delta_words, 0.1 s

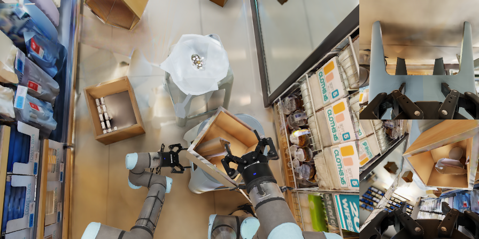R 181 754 136, -15 52 84, -85 36 -38, 88. L 53 1345 142, 94 34 9, -10 1 100, 88. Camera 1541, 0 97 25, 100 0 0

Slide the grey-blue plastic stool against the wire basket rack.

L right 16 away 2 tipaway 0 close 1
